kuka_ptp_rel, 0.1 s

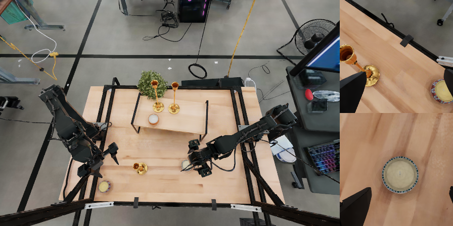R joints 25 95 60 -28 2 6, -152 -107 97, -14 42 -90, 95 32 0, 79. L joints -48 51 46 -41 0 1, -207 285 211, -53 -45 -72, -65 76 0, 79. Camera -252 7 928, 42 1 -91, 2 -100 0

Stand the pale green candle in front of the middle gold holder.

R: PTP_REL {A1 0.07, A2 0.39, A3 -0.42, A4 0.62, A5 -0.06, A6 -0.81}
R: GRIP(79.8)
L: GRIP(79.8)
